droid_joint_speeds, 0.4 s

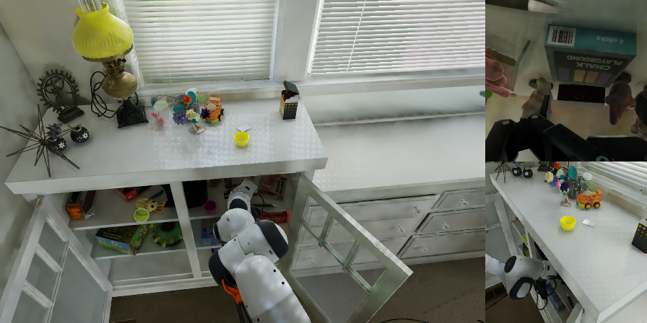R joints 9 70 -23 -83 16 198 8, 828 -176 -320, 72 -33 -62, 32 94 -13, 87. Camera -16 192 793, 64 -29 -71, -41 -91 1

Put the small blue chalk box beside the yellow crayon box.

[0.01, 0.07, -0.04, 0.10, 0.02, -0.05, 0.01, 0.00]
